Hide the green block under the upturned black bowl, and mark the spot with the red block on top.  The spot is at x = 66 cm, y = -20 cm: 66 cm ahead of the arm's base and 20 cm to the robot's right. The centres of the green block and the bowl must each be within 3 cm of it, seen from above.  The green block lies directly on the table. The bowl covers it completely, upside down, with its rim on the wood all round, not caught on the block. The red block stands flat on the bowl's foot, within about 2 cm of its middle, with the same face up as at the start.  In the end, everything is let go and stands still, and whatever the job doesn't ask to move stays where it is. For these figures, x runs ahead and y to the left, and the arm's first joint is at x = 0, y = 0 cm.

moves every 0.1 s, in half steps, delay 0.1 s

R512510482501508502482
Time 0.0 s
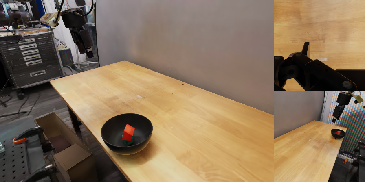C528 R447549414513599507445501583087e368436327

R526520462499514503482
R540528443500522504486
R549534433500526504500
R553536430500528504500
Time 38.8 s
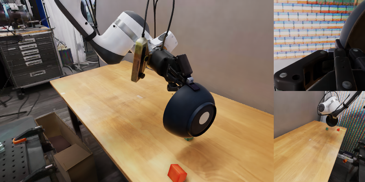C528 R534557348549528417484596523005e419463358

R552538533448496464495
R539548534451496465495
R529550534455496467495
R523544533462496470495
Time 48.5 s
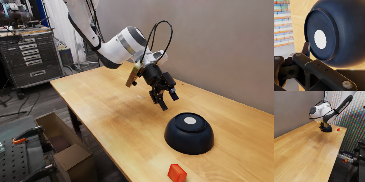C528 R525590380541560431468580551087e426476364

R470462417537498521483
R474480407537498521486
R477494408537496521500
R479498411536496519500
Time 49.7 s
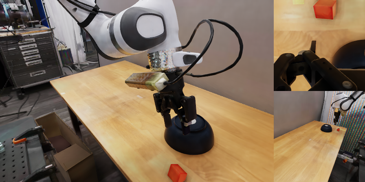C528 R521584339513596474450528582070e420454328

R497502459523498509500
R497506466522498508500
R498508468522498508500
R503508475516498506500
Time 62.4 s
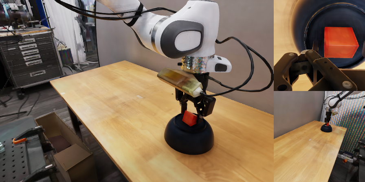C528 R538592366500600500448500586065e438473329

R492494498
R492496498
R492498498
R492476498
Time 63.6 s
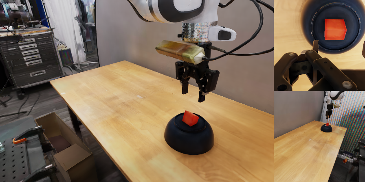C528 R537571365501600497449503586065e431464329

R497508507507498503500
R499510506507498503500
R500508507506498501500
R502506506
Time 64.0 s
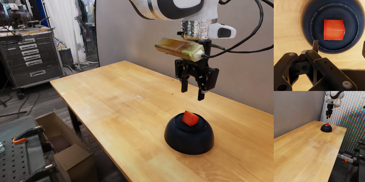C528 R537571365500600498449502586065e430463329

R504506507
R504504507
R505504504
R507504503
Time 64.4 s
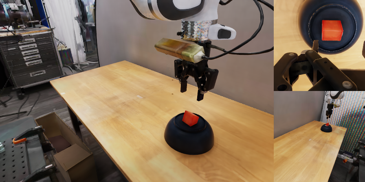C528 R536571365499600499448500586065e430463329

R507502503
R507502503
R507500503
R506500501
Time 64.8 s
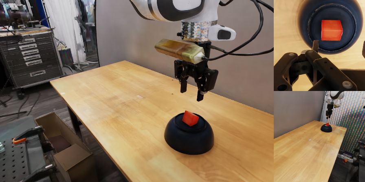C528 R536571366499600500448500586065e430463329

R504500500
hold
hold
hold
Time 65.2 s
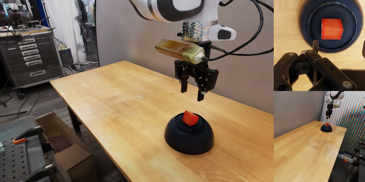C528 R537571366500600500448500586065e431463329

hold
hold
hold
hold
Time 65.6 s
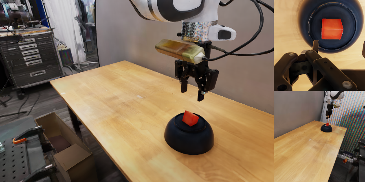C528 R537571366500600500448500586065e431463329

hold
hold
hold
hold
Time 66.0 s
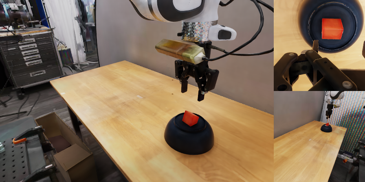C528 R537571366500600500448500586065e431463329

hold
hold
hold
hold
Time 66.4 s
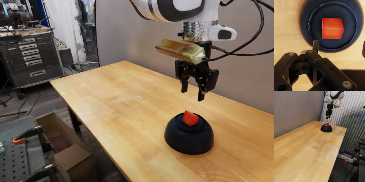C528 R537571366500600500448500586065e431463329

done
